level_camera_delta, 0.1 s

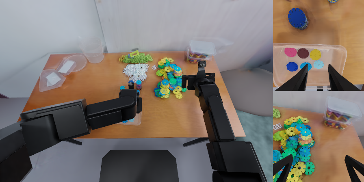R 302 511 386, 10 52 85, 99 -17 -1, 99. L -24 581 226, 1 100 7, 100 -1 -3, 38. Base. Camera 641, 0 87 50, 100 0 0

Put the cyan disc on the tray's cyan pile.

R500500500500500500500 L504478532502495501510 B500500500
